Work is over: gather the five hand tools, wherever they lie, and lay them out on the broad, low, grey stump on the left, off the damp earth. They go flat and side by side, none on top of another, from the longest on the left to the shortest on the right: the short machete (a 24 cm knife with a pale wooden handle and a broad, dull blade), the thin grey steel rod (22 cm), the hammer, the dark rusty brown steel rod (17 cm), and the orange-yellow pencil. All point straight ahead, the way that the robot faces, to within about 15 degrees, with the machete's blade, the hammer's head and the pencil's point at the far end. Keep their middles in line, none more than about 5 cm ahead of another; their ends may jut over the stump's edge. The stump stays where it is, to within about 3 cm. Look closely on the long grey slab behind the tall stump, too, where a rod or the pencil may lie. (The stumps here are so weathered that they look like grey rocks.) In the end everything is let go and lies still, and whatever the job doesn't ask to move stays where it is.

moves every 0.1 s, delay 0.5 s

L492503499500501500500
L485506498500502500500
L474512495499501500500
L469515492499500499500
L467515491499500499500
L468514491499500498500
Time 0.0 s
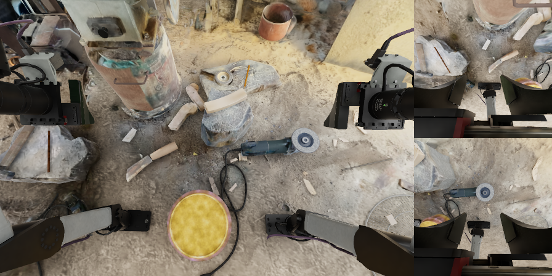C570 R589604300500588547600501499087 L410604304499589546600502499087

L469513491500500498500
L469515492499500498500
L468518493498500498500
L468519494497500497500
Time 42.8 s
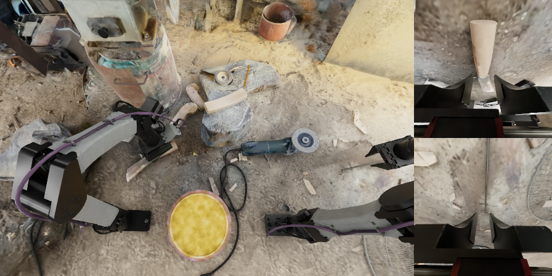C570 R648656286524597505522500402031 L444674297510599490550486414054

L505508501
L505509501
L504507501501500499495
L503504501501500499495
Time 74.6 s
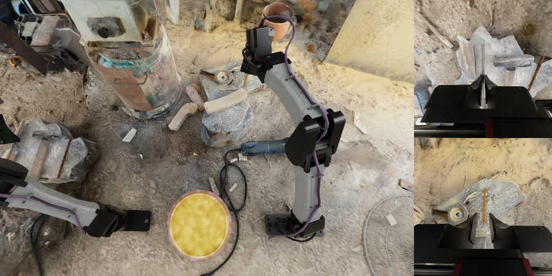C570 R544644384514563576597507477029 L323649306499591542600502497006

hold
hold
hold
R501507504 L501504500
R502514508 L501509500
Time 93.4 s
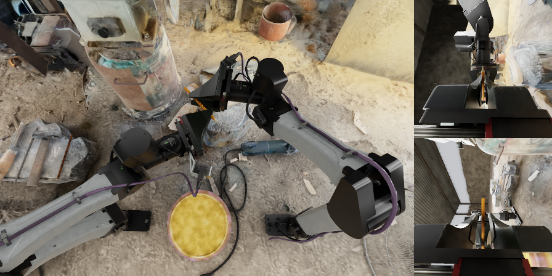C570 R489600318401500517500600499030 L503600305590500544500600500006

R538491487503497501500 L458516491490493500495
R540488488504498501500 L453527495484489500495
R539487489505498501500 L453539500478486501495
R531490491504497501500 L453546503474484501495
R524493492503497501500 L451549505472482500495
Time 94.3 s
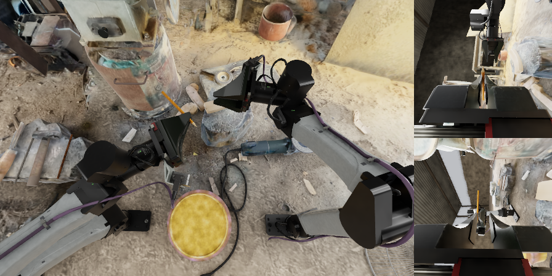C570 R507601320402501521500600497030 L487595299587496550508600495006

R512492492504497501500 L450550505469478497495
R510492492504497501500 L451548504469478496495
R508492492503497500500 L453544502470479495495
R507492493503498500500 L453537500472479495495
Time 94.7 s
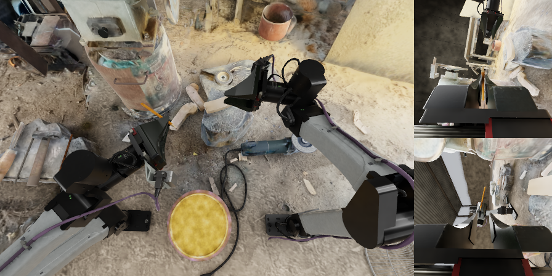C570 R513602320402501521500600496030 L473599299577501564516596478006

R507492493503498500500 L454529499473479494495
R507492494503498500500 L456526497474479493495
R505493494502498500500 L458526496474480492495
R503494494502498500500 L460528494475481492495
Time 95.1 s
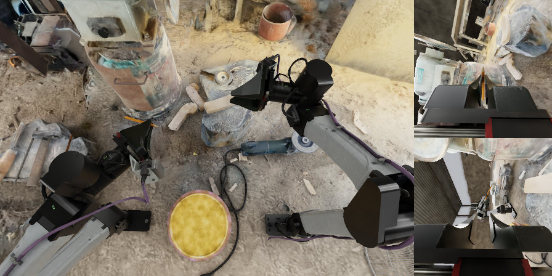C570 R517602320402501520500600497030 L459609301564515575526588461006

R501494493502498500500 L462530494474482492495
R500494493502498500500 L464532494473483491495
R500494494502498500500 L465532494473483491495
R500494494502498500500 L466530492473483490495
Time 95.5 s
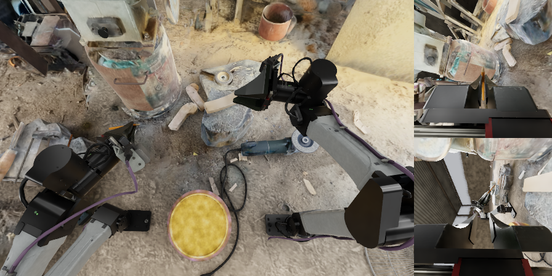C570 R519601320402500520500600497030 L444611303547525584542578453006

R500494495 L467529491474483490495
R500496496 L467528491474483489495
R500498498 L467529490474482489495
L467529489474482489495
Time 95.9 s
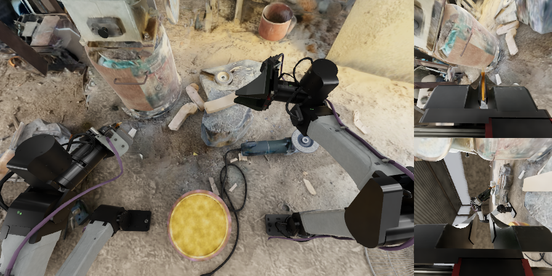C570 R519601320402500520500600497030 L430615304531539587557566450006

L468529488475482489495
L468528487475481488495
L468529487475481488495
L467527486476481488495
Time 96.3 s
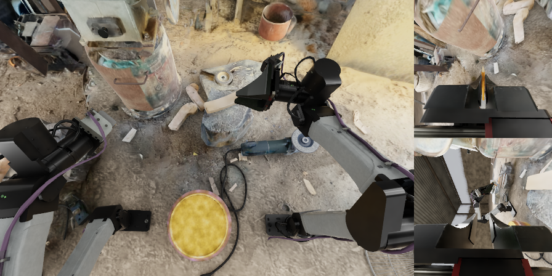C570 R519599319402500518500600499030 L418620306517554582571551451006

L467527485476480489495
L466529484475479489495
L466530483475479489495
L464531483474478490495
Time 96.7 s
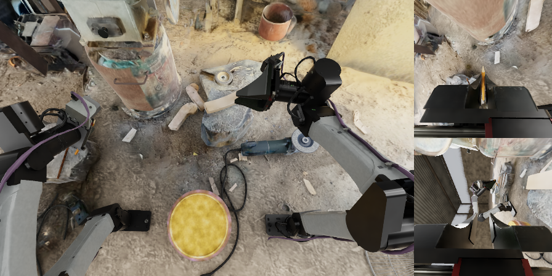C570 R519599318402500518500600499030 L405626307507570571583536457006

L465533481475479490495
L466533481475479490495
L470534480477481491495
L475532481479483491495
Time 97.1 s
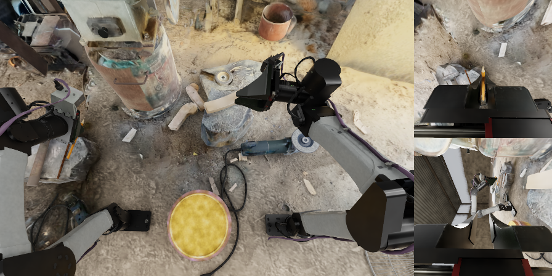C570 R519600318402500518500600498030 L392631309502581559592522468006

L486526480482487493495
L492523480484489493495
L495521479485490493495
L496522479486491493495
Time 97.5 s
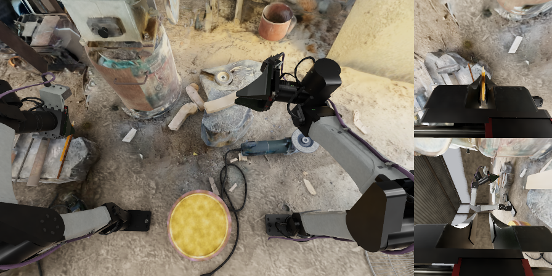C570 R519600318402500518500600499030 L379639311498589545598511482006

L498523478486491494495
L501519478487493494495
L503518479489494495495
L504518479489495495495
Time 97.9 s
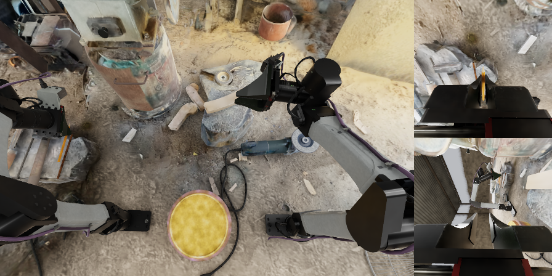C570 R519600318402500518500600499030 L373644311497592538599507489006

L504519479490495495495
L504522479490495495495
L504525479490495495495
L505528479490495494495
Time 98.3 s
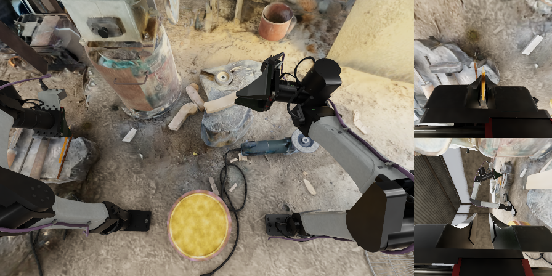C570 R519600318402500518500600499030 L371648311498594534600505492006

L506526478489495494495
L506523478490495494495
L506520478490495495495
L507519478490495495495
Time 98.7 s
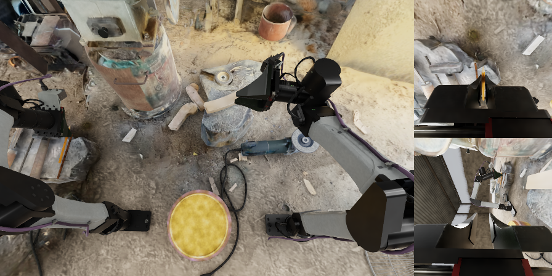C570 R519600318402500518500600499030 L371648311497594535600506492006

L507518478490495495495
L507518478490496495495
L506515480491496495495
L505510485493497496495
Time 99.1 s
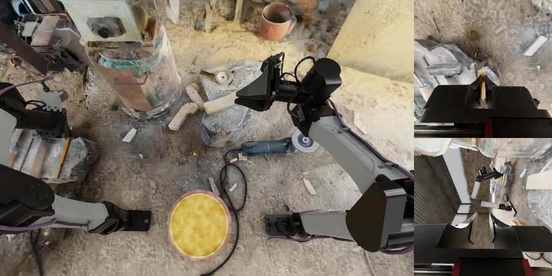C570 R519599319402500518500600499030 L370650311497594534600506493006

L505505490495499497495
L505503493496500498495
L503501495
L502501498
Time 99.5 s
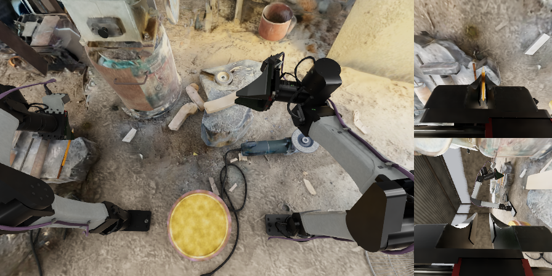C570 R519599319402500518500600499030 L371653309498595531600504495006

hold
hold
hold
L500499502
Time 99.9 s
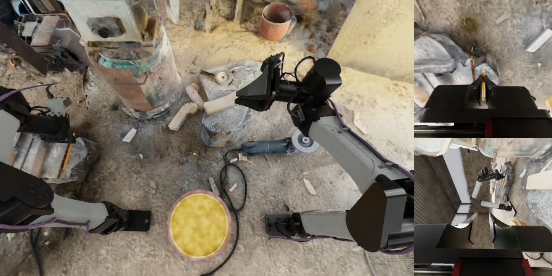C570 R519599319402500518500600499030 L371655306499596527600502497006

L500499502
L500499502
hold
hold
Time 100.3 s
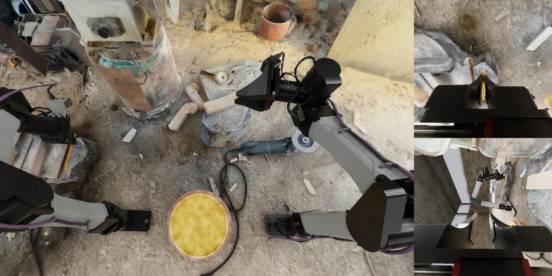C570 R519599319402500518500600499030 L372655306500597525600501497006

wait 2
L499501501
L498503501
L498505501
L498507501
L498508501
L499510501
L498508502
L497506502
L497504503502500501515
L497503503502500501515
L497503502502500501512
L498503502
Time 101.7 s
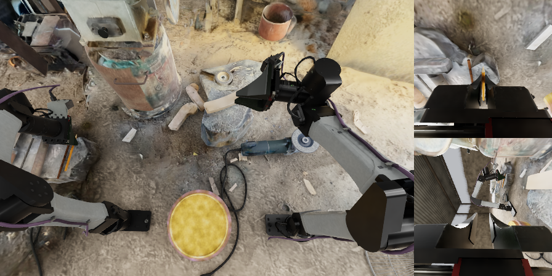C570 R519599319402500518500600499030 L372657305501597524600500497006

L498502502
L498500502
L501493498500500499500
L505486493497500497500
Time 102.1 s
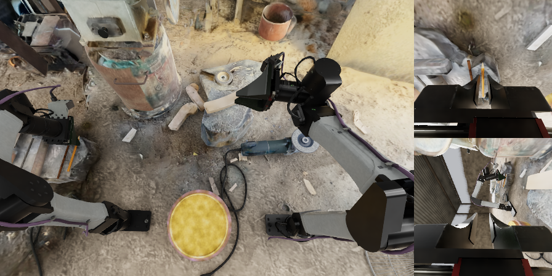C570 R519599319402500518500600499030 L372657305501597524600500497020

L504470490499502497500
L502454490501504497500
L492442481506505498500
L488435472510506497500
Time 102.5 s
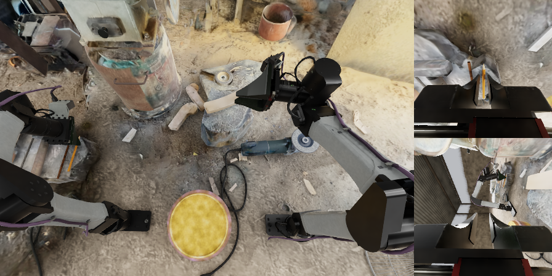C570 R519599319402500518500600499030 L372658306500597525600501497020

L483436462511504498500
L482438461512503500500
L486448467511503500500
L490456472509504500500
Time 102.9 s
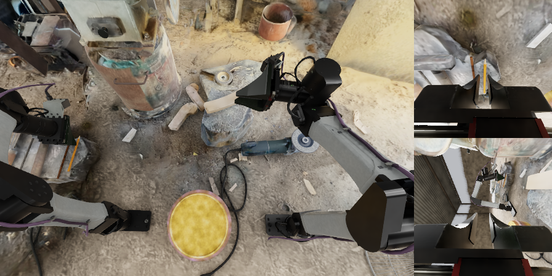C570 R519599319402500518500600499030 L369651304501597525600500497020

L498464480507505499500
L503471486506506499500
L509479493505506498500
L511485498504505498500
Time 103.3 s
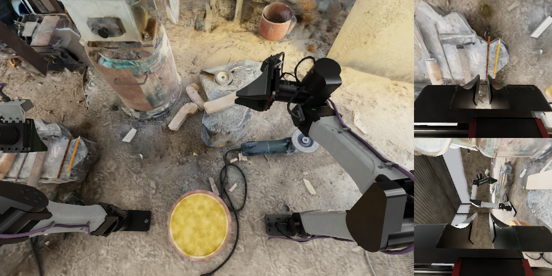C570 R519599319402500518500600499030 L358635291498594534600502501020

L511486501504504498500
L509486502504504499500
L508486502504503499500
L507486502503503499500
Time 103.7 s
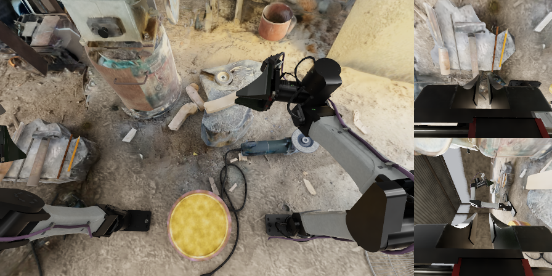C570 R519599319402500518500600499030 L354629285497593538600503501020

L506489502503502500500
L506493500
L504497500
L503497499
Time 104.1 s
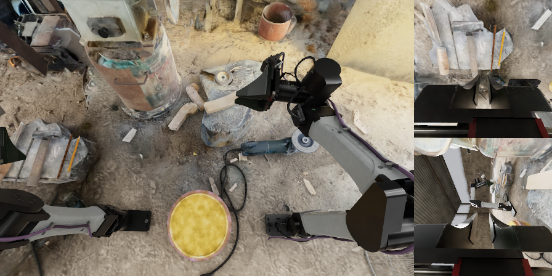C570 R519599319402500518500600499030 L355628285499592538600501499020

L502497499
L501498500
hold
hold
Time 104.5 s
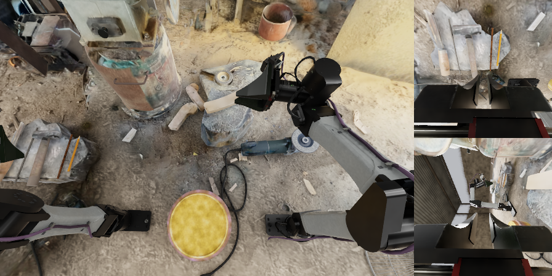C570 R519599319402500518500600499030 L356626286501591540600500497020

L499502500
L499502500
L499502500
L499502500
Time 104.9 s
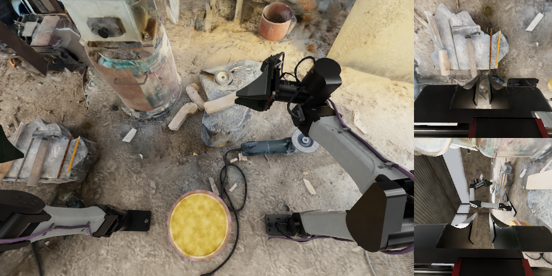C570 R519599319402500518500600499030 L356625285500591541600501497020

L499502500
L499502500
L499502500
L499502500
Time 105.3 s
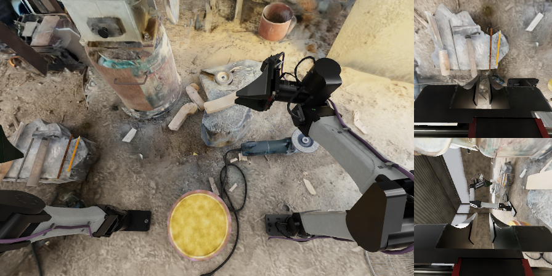C570 R519599319402500518500600499030 L356625285500591541600501497020

hold
hold
hold
hold
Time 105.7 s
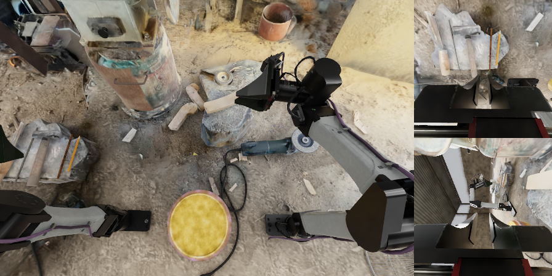C570 R519599319402500518500600499030 L356625285500591541600501497020

hold
hold
hold
hold
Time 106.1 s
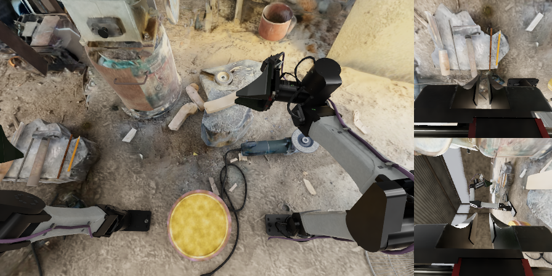C570 R519599319402500518500600499030 L356625285500591541600501497020

done
